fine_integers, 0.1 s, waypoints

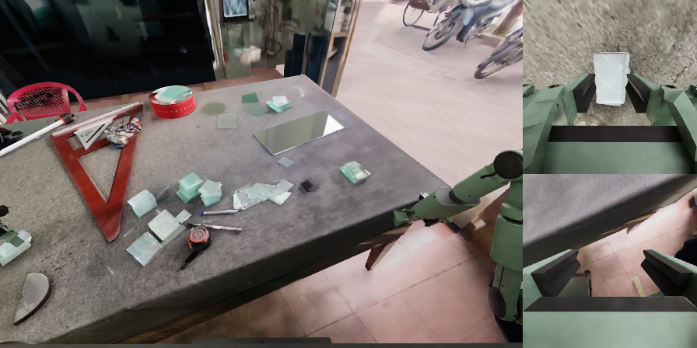R 496 -458 83, 26 0 -97, -2 -100 0, 75. L 471 782 41, 0 1 -100, -37 -93 -1, 41. Base. Camera 106 0 679, 71 0 -70, 0 -100 0
49607,-45828,8265,31136,-254,4119,7540,47062,78206,4092,-30779,5937,-14,4123,0,0,0

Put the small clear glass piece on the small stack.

49602,-45851,8260,31137,-263,4118,7540,47075,78228,4154,-30803,6057,42,5476,-1,2,-1
